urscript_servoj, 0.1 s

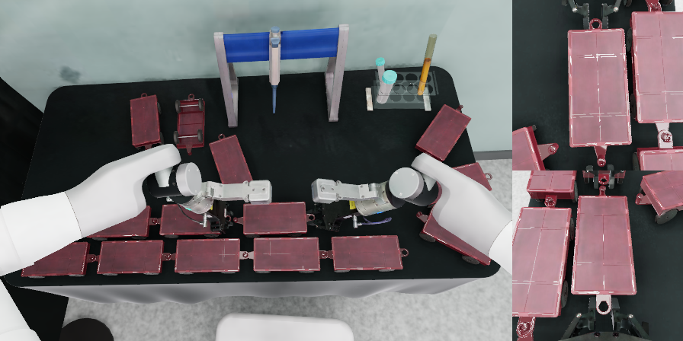R joints 61 48 -91 -84 37 6 45, 388 -64 37, -5 70 -71, 100 6 -1, 18. L joints -83 49 109 -100 -36 39 -40, 377 142 46, 2 -27 -96, -100 -5 0, 18. Camera 142 2 886, 39 8 -92, 5 -100 -7
servoj([1.0568, 0.8346, -1.5800, -1.4643, 0.6454, 0.0982, 0.7888]) # right
rq_move(189) # right
servoj([-1.4521, 0.8516, 1.9010, -1.7368, -0.6340, 0.6738, -0.7009]) # left
rq_move(189) # left

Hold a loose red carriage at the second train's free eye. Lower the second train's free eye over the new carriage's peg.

servoj([1.0572, 0.8339, -1.5802, -1.4621, 0.6421, 0.0961, 0.7859]) # right
rq_move(255) # right
servoj([-1.4644, 0.8880, 1.8860, -1.7595, -0.6469, 0.6450, -0.7181]) # left
rq_move(255) # left
